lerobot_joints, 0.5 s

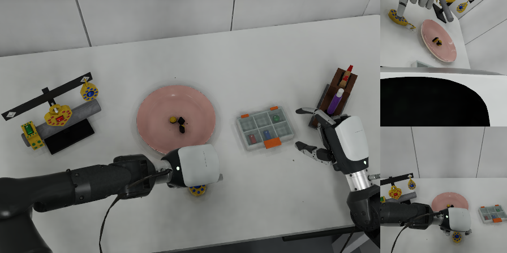R joints -2 -51 30 -8 -15 -3 -34, 438 -253 138, 40 86 -31, 68 -5 74, 69, tips -63 108 176, -56 199 166, -41 122 106, -58 127 97, -85 124 93. L joints -65 34 -91 -6 41 -5 -5, 382 -10 44, 20 0 -98, 2 -100 0, 67, tips -4 108 189, -5 196 181, 5 124 115, 23 129 113, 45 130 116. Camera -3 63 1093, 45 -7 -89, -14 -99 0
{"right_j1.pos": -2.3, "right_j2.pos": -50.5, "right_j3.pos": 30.3, "right_j4.pos": -8.3, "right_j5.pos": -15.2, "right_j6.pos": -2.5, "right_j7.pos": -33.7, "right_grip.pos": 72, "right_thumb_x.pos": -63.1, "right_thumb_y.pos": 107.8, "right_thumb_z.pos": 175.8, "right_index_x.pos": -56.2, "right_index_y.pos": 198.8, "right_index_z.pos": 165.6, "right_middle_x.pos": -40.6, "right_middle_y.pos": 121.6, "right_middle_z.pos": 105.6, "right_ring_x.pos": -58.4, "right_ring_y.pos": 127.0, "right_ring_z.pos": 97.1, "right_little_x.pos": -85.3, "right_little_y.pos": 124.1, "right_little_z.pos": 92.8, "left_j1.pos": -64.6, "left_j2.pos": 34.4, "left_j3.pos": -91.3, "left_j4.pos": -6.2, "left_j5.pos": 40.8, "left_j6.pos": -4.5, "left_j7.pos": -5.2, "left_grip.pos": 71, "left_thumb_x.pos": -4.1, "left_thumb_y.pos": 107.5, "left_thumb_z.pos": 189.0, "left_index_x.pos": -5.4, "left_index_y.pos": 195.6, "left_index_z.pos": 181.3, "left_middle_x.pos": 4.7, "left_middle_y.pos": 123.6, "left_middle_z.pos": 114.6, "left_ring_x.pos": 23.5, "left_ring_y.pos": 129.3, "left_ring_z.pos": 112.5, "left_little_x.pos": 44.6, "left_little_y.pos": 130.1, "left_little_z.pos": 116.3}

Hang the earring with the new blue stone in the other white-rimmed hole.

{"right_j1.pos": -2.3, "right_j2.pos": -50.5, "right_j3.pos": 30.3, "right_j4.pos": -8.3, "right_j5.pos": -15.2, "right_j6.pos": -2.5, "right_j7.pos": -33.7, "right_grip.pos": 75, "right_thumb_x.pos": -63.1, "right_thumb_y.pos": 107.8, "right_thumb_z.pos": 175.8, "right_index_x.pos": -56.2, "right_index_y.pos": 198.1, "right_index_z.pos": 165.8, "right_middle_x.pos": -40.6, "right_middle_y.pos": 121.6, "right_middle_z.pos": 105.5, "right_ring_x.pos": -58.4, "right_ring_y.pos": 127.0, "right_ring_z.pos": 97.1, "right_little_x.pos": -85.2, "right_little_y.pos": 124.1, "right_little_z.pos": 92.7, "left_j1.pos": -63.1, "left_j2.pos": 33.1, "left_j3.pos": -91.7, "left_j4.pos": -3.0, "left_j5.pos": 42.3, "left_j6.pos": -5.4, "left_j7.pos": -3.5, "left_grip.pos": 67, "left_thumb_x.pos": -4.1, "left_thumb_y.pos": 107.4, "left_thumb_z.pos": 189.0, "left_index_x.pos": -5.4, "left_index_y.pos": 195.7, "left_index_z.pos": 181.3, "left_middle_x.pos": 4.7, "left_middle_y.pos": 123.6, "left_middle_z.pos": 114.6, "left_ring_x.pos": 23.5, "left_ring_y.pos": 129.3, "left_ring_z.pos": 112.5, "left_little_x.pos": 44.6, "left_little_y.pos": 130.1, "left_little_z.pos": 116.3}
